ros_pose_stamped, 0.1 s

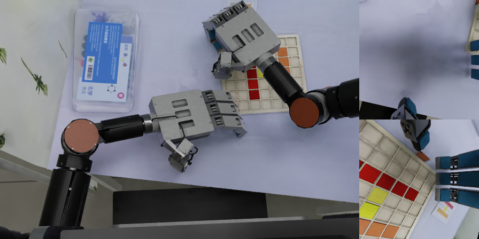R 509 -85 36, 4 0 -100, -100 6 -4, 27, tips -101 -66 136, -95 -105 132, -69 -121 128, -43 -137 124. L 270 -5 32, -12 15 -98, 70 -69 -19, 142, tips -105 37 147, -155 202 129, -125 219 128, -94 234 127. Camera 85 36 907, 28 -1 -96, -4 -100 0
right_pose: {position: {x: 0.5092, y: -0.0847, z: 0.0359}, orientation: {x: -0.687, y: 0.726, z: -0.013, w: 0.012}}
right_gripper: {position: 0.0271}
right_thumb: {thumb_x: -0.1010, thumb_y: -0.0658, thumb_z: 0.1358}
right_index: {index_x: -0.0949, index_y: -0.1049, index_z: 0.1316}
right_middle: {middle_x: -0.0695, middle_y: -0.1213, middle_z: 0.1283}
right_ring: {ring_x: -0.0433, ring_y: -0.1365, ring_z: 0.1244}
left_pose: {position: {x: 0.2704, y: -0.0053, z: 0.0325}, orientation: {x: -0.919, y: -0.383, z: 0.026, w: 0.091}}
left_gripper: {position: 0.1417}
left_thumb: {thumb_x: -0.1049, thumb_y: 0.0366, thumb_z: 0.1469}
left_index: {index_x: -0.1549, index_y: 0.2016, index_z: 0.1292}
left_middle: {middle_x: -0.1251, middle_y: 0.2188, middle_z: 0.1279}
left_ring: {ring_x: -0.0940, ring_y: 0.2336, ring_z: 0.1272}

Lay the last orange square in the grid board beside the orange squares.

right_pose: {position: {x: 0.5090, y: -0.0834, z: 0.0265}, orientation: {x: -0.688, y: 0.726, z: -0.014, w: 0.011}}
right_gripper: {position: 0.0314}
right_thumb: {thumb_x: -0.1011, thumb_y: -0.0658, thumb_z: 0.1357}
right_index: {index_x: -0.0947, index_y: -0.1046, index_z: 0.1315}
right_middle: {middle_x: -0.0693, middle_y: -0.1210, middle_z: 0.1281}
right_ring: {ring_x: -0.0431, ring_y: -0.1362, ring_z: 0.1242}
left_pose: {position: {x: 0.2703, y: -0.0053, z: 0.0327}, orientation: {x: -0.919, y: -0.383, z: 0.027, w: 0.091}}
left_gripper: {position: 0.1419}
left_thumb: {thumb_x: -0.1049, thumb_y: 0.0368, thumb_z: 0.1469}
left_middle: {middle_x: -0.1252, middle_y: 0.2189, middle_z: 0.1279}
